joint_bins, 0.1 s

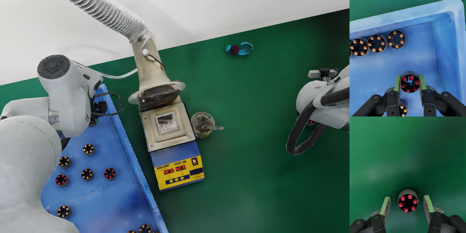R joints -16 29 -5 -126 16 164 -23, 544 -535 21, 17 -3 -99, -20 -98 0, 60. L joints -16 43 5 -94 -3 147 -7, 721 165 57, 18 -1 -98, -1 -100 1, 34. Camera 184 39 893, 49 -14 -86, -28 -96 0

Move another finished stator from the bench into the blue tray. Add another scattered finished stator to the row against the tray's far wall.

128 128 128 128 128 128 128 169 128 130 128 130 128 128 128 1
